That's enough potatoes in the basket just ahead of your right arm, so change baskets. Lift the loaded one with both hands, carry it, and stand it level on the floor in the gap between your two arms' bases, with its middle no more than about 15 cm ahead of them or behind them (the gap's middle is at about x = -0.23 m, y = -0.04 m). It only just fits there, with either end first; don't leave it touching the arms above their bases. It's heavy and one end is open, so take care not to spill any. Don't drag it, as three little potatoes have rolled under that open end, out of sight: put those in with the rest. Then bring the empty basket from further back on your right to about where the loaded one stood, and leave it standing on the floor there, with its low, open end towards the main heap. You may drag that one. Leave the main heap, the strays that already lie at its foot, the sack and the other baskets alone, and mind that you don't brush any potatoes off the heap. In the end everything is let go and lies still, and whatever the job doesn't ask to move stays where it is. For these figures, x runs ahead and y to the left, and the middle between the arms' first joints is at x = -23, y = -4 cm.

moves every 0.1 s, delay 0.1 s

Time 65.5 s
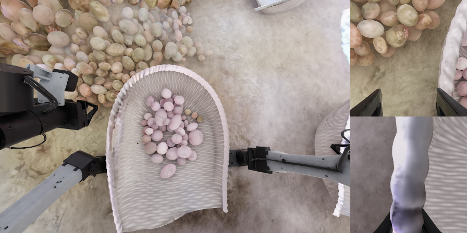C575 R657616254512589544597499475020 L435590282505585552599501488050

R483486548503507502490
R484490555503509500490
R487492559503510499490
R491494561504512498490
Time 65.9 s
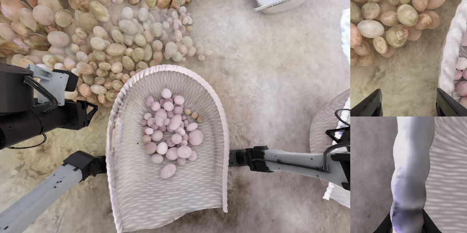C575 R652613269513590542594502467020 L435590282505585552599501488050

R494494562504513498490
R495494563504514497490
R495493564505514497490
R495492564505514497490
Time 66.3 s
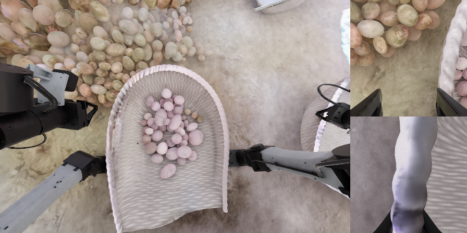C575 R647613287517591538590502456020 L435590282505585552599501488050

R497492564505515497490
R500492564505517496490
R501490566506518496490
R499489568506517496490
